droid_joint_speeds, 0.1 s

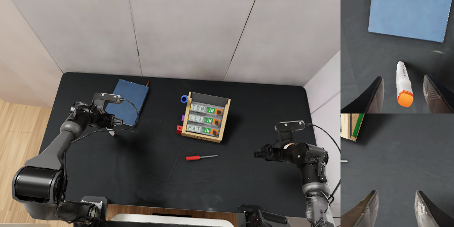R joints -10 63 -46 6 58 -22, 234 -324 202, 33 6 -94, 17 -99 0, 40. L joints -4 91 -55 0 43 0, 333 284 137, 26 -2 -97, -7 -100 0, 44. Camera -15 18 1012, 41 2 -91, 5 -100 1

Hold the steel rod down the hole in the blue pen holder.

[0.00, 0.00, 0.00, 0.00, 0.00, 0.00, 0.59, -0.01, -0.18, -0.28, 0.00, 0.47, -0.02, 0.56]
